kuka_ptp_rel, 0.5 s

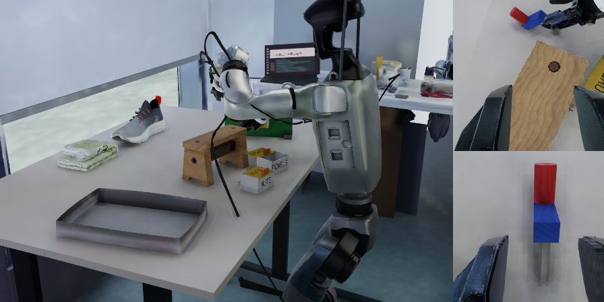R joints -38 -28 1 -10 71 71 -48, 367 -155 65, 72 3 -70, 2 -100 -1, 40. L joints -88 50 -37 -8 -53 72 -36, 322 7 212, 30 -66 -69, -94 -31 -11, 33. Camera -339 1240 549, 45 -83 -33, -88 -47 0

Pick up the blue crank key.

R: PTP_REL {A1 -1.50, A2 -0.53, A3 6.81, A4 9.15, A5 -10.21, A6 -9.29, A7 10.52}
R: GRIP(40.5)
L: PTP_REL {A1 -0.05, A2 0.08, A3 -0.06, A4 0.02, A5 -0.07, A6 -0.03, A7 0.04}
L: GRIP(33.9)
